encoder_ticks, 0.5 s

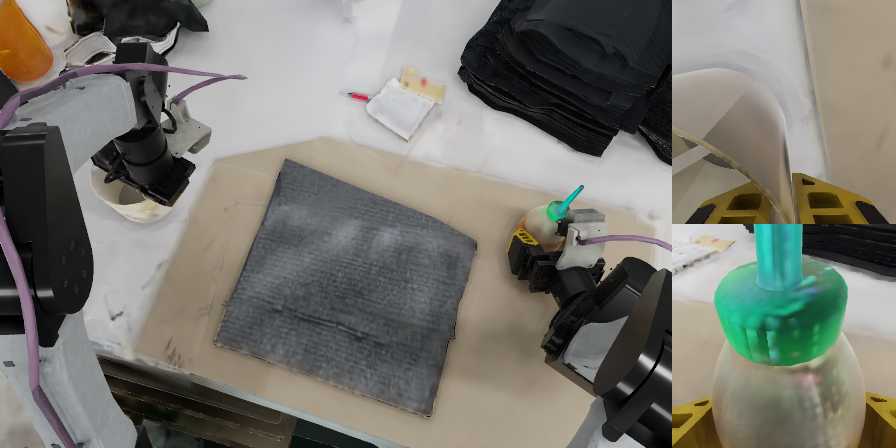R joints -20 139 54 55 -39 -17, 480 -240 35, 85 36 -39, 37 -93 -5, 62. L joints 19 121 82 -49 -6 30, 364 315 85, -1 11 -99, -19 -97 -11, 6. Camera 101 -26 777, 38 11 -92, 28 -96 0
1817,3633,2659,2675,1604,1854,62,2259,3425,2979,1487,1976,2386,6

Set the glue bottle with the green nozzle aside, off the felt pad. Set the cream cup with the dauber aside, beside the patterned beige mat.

1813,3677,2687,2743,1609,1865,57,2261,3444,2963,1536,1976,2394,2
